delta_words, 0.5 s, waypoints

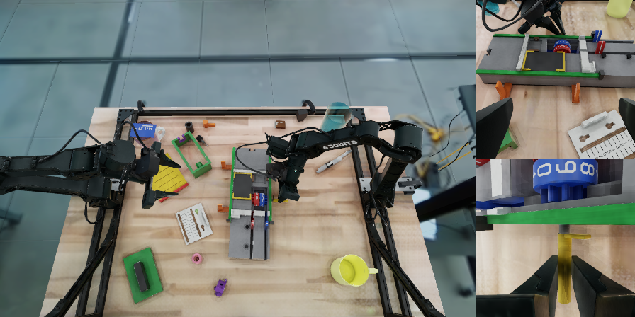R 141 898 261, -29 74 -60, 3 64 77, 10. L -187 742 272, 85 53 1, 1 0 -100, 80. Camera 937, -1 91 42, 100 1 0

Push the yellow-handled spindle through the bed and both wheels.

R left 9 tipaway 0 close 10 L right 0 tipaway 0 open 1
